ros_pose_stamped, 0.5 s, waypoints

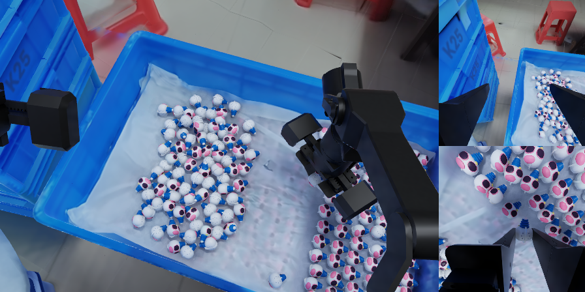R 396 -182 40, -2 1 -100, -76 -65 1, 21. L 358 233 282, 75 1 -66, 1 -100 1, 86. Camera 161 -42 670, 39 7 -92, 17 -99 0
right_pose: {position: {x: 0.3964, y: -0.1820, z: 0.0401}, orientation: {x: 0.908, y: -0.419, z: -0.010, w: 0.002}}
right_gripper: {position: 0.0209}
left_pose: {position: {x: 0.3582, y: 0.2334, z: 0.2817}, orientation: {x: 0.911, y: 0.008, z: 0.412, w: 0.000}}
left_gripper: {position: 0.0860}

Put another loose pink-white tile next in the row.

right_pose: {position: {x: 0.3958, y: -0.1820, z: 0.0295}, orientation: {x: 0.906, y: -0.423, z: -0.010, w: 0.001}}
right_gripper: {position: 0.0179}
left_pose: {position: {x: 0.3582, y: 0.2334, z: 0.2815}, orientation: {x: 0.911, y: 0.007, z: 0.413, w: 0.001}}
